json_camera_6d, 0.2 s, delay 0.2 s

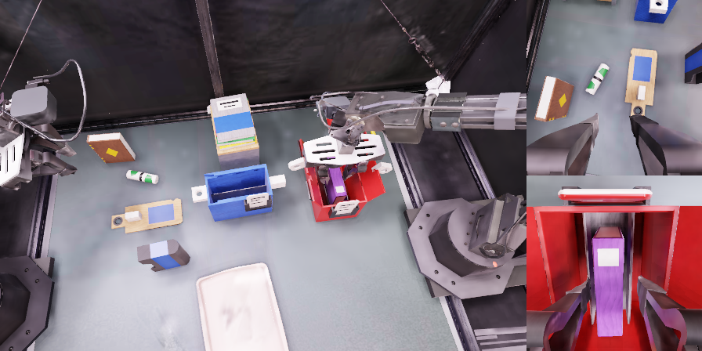R 151 2 719, -1 44 90, -99 11 -7, 42. L -349 -27 606, 41 28 87, 30 86 -42, 27. Camera 732, 0 -44 -90
{"right": {"position": [0.151, 0.002, 0.719], "rotation": [0.130, 0.891, -0.435, -0.991, 0.112, -0.068], "gripper": 0.042}, "left": {"position": [-0.349, -0.027, 0.606], "rotation": [0.863, -0.428, -0.267, 0.298, 0.860, -0.415], "gripper": 0.027}}

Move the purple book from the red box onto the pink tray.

{"right": {"position": [0.155, 0.004, 0.724], "rotation": [0.135, 0.887, -0.442, -0.991, 0.122, -0.058], "gripper": 0.042}, "left": {"position": [-0.349, -0.027, 0.606], "rotation": [0.863, -0.428, -0.267, 0.298, 0.860, -0.415], "gripper": 0.027}}
